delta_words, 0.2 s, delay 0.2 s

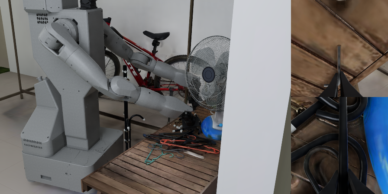R 300 875 1809, 30 77 57, 96 -24 -18, 13. L 359 892 2177, -1 100 9, -100 -1 -3, 4. Camera 904, 0 34 94, 100 0 0

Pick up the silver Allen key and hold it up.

R left 5 up 13 away 11 tipaway 2 tipright 2 close 13 L left 1 up 15 near 2 tipaway 0 close 4
